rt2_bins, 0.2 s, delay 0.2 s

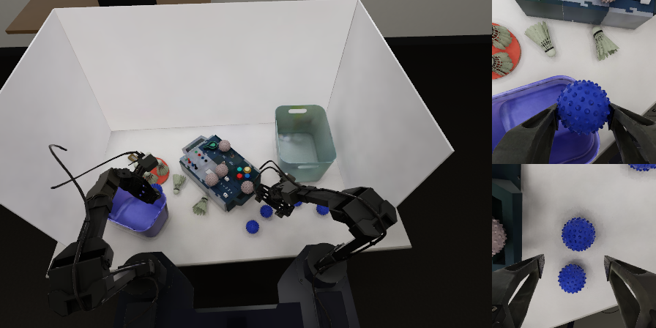R 240 -136 101, 16 15 -98, -59 -78 -21, 70. L 258 279 229, 24 -28 -93, -68 -74 5, 49. Camera -186 -22 1054, 55 -3 -83, -6 -100 0

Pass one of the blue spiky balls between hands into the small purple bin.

0 128 128 127 129 128 127 0 132 154 130 137 139 145 125
